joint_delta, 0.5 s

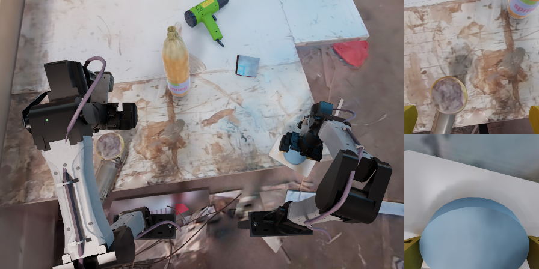R joints -19 94 53 -50 1 0, 244 -315 20, -2 0 -100, -32 -95 0, 81. L joints 12 76 97 -83 6 12, 274 273 301, 47 0 -88, -2 -100 -1, 94. Camera -5 49 868, 36 -2 -93, -2 -100 1

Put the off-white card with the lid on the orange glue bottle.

R499492512484500500513
